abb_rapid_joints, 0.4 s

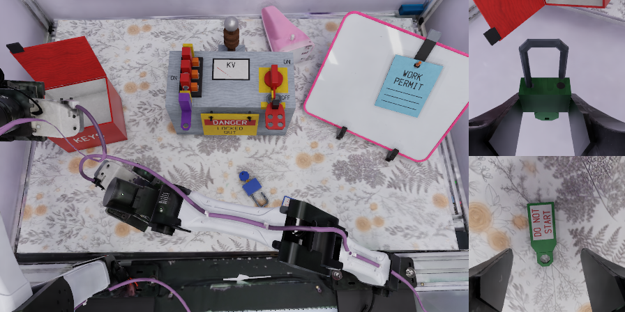R joints 73 135 113 -32 10 10, 184 236 66, 34 50 -79, 86 -51 4, 71. L joints 15 80 99 -75 0 107, 314 425 332, 55 14 -83, -84 8 -54, 42. Camera 22 27 893, 31 -1 -95, -3 -100 0
T_ROB_R: MoveAbsJ [73.5,135.1,113.5,-32.4,10.3,10.4], vmax, fine, tool0;
T_ROB_R: g_MoveTo 71.1;
T_ROB_L: MoveAbsJ [14.5,79.9,99.3,-74.8,0.1,107.0], vmax, fine, tool0;
T_ROB_L: g_MoveTo 41.5;

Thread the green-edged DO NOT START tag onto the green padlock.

T_ROB_R: MoveAbsJ [72.9,136.7,113.7,-27.7,7.7,9.3], vmax, fine, tool0;
T_ROB_R: g_MoveTo 71.6;
T_ROB_L: g_MoveTo 30.3;
